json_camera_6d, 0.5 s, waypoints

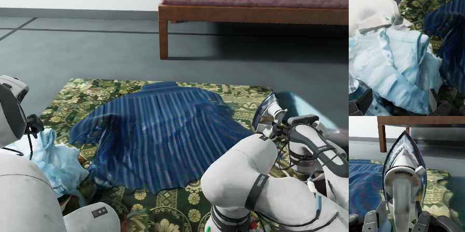R 488 33 1196, -24 -36 90, 97 -15 20, 52. L -444 71 727, -22 45 87, 90 -26 36, 89. Camera 889, 0 -79 -61
{"right": {"position": [0.488, 0.033, 1.196], "rotation": [-0.065, -0.919, -0.390, 0.968, -0.154, 0.199], "gripper": 0.052}, "left": {"position": [-0.444, 0.071, 0.727], "rotation": [-0.384, -0.856, 0.346, 0.898, -0.259, 0.356], "gripper": 0.089}}

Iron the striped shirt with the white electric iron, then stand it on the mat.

{"right": {"position": [0.481, 0.019, 1.229], "rotation": [-0.068, -0.919, -0.389, 0.969, -0.154, 0.194], "gripper": 0.007}, "left": {"position": [-0.444, 0.071, 0.727], "rotation": [-0.384, -0.856, 0.346, 0.898, -0.259, 0.356], "gripper": 0.089}}
